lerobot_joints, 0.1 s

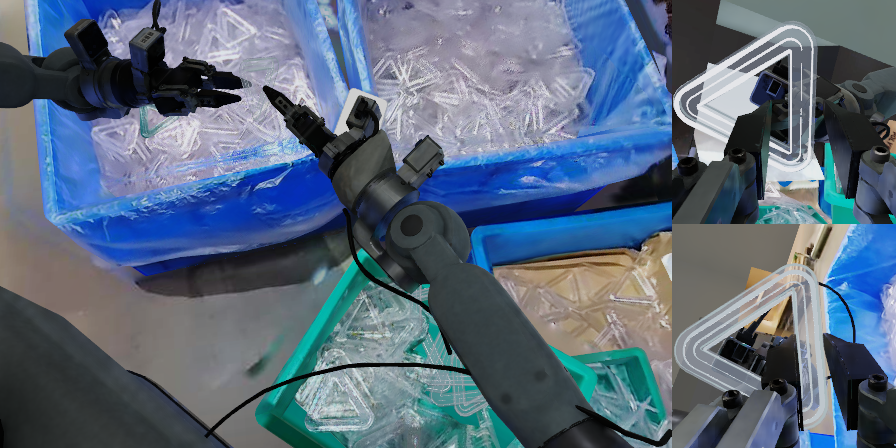R joints -152 -42 101 108 149 -10 -20, 465 115 595, 21 98 -7, 32 -13 -94, 16. L joints 143 14 -76 -103 -111 -34 61, 432 140 619, 30 -90 31, -94 -23 24, 29. Camera 159 -218 1208, 31 23 -92, 59 -80 0
{"right_j1.pos": -152.2, "right_j2.pos": -42.0, "right_j3.pos": 101.3, "right_j4.pos": 107.5, "right_j5.pos": 149.0, "right_j6.pos": -10.0, "right_j7.pos": -20.4, "right_grip.pos": 16, "left_j1.pos": 143.0, "left_j2.pos": 14.3, "left_j3.pos": -75.9, "left_j4.pos": -103.0, "left_j5.pos": -110.8, "left_j6.pos": -34.3, "left_j7.pos": 61.3, "left_grip.pos": 28}

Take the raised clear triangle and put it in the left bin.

{"right_j1.pos": -152.2, "right_j2.pos": -42.0, "right_j3.pos": 101.3, "right_j4.pos": 107.5, "right_j5.pos": 149.0, "right_j6.pos": -10.0, "right_j7.pos": -20.4, "right_grip.pos": 0, "left_j1.pos": 145.2, "left_j2.pos": 14.4, "left_j3.pos": -78.9, "left_j4.pos": -103.6, "left_j5.pos": -110.1, "left_j6.pos": -34.0, "left_j7.pos": 60.1, "left_grip.pos": 30}
